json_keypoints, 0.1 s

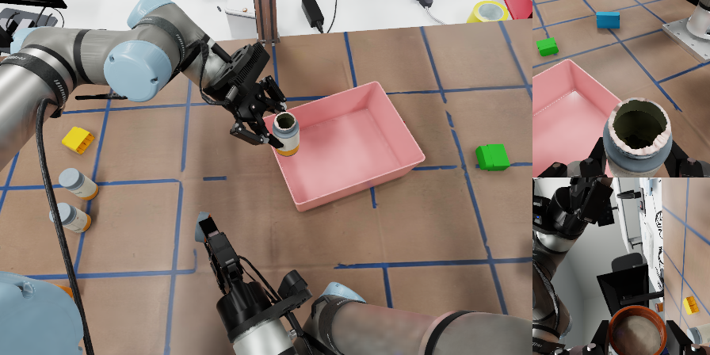R 332 106 269, 88 46 -7, -16 16 -98, 50. L 530 -30 240, -35 -66 -67, -89 46 1, 51. Camera 175 -23 820, 41 5 -91, -2 -100 -6
{"right": {"points": [226.3, 50.3, 276.8, 337.9, 100.1, 302.8, 327.1, 111.1, 234.9]}, "left": {"points": [571.8, 48.9, 320.3, 498.8, -14.2, 240.6, 561.8, -46.4, 239.9]}}

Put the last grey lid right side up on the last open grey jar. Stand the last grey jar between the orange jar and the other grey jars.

{"right": {"points": [220.8, 45.3, 310.3, 327.2, 95.5, 338.1, 320.2, 113.7, 316.1]}, "left": {"points": [542.1, 122.4, 350.4, 467.6, 67.0, 272.8, 489.9, 45.6, 272.7]}}
